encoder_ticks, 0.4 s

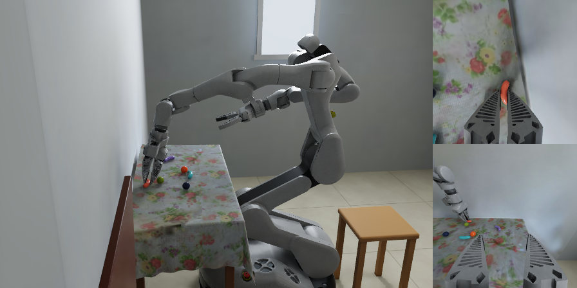R joints -143 4 9 -166 4 -23 7, 358 -258 172, 93 0 -36, 1 -100 1, 119. L joints -24 -4 144 -36 125 -16 50, 702 76 25, 26 0 -97, 95 -18 25, 18. Camera 573 1787 811, -9 -93 -34, -100 10 0
422,2090,2150,163,2099,1781,2124,119,1778,1997,3690,1637,3474,1865,2614,18

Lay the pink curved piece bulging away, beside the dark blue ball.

422,2090,2150,163,2099,1781,2124,119,1727,2013,3686,1579,3463,1848,2615,13
